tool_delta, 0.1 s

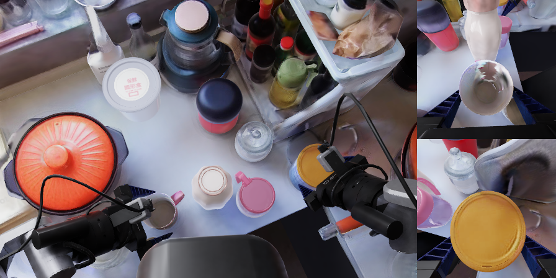R 262 996 190, -36 81 46, 78 0 62, 103. L -112 985 93, 70 64 31, 41 0 -91, 103. Camera 1060, 0 96 27, 100 0 0

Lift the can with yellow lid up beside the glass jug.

R499500516501500500471 L500500500500500500501
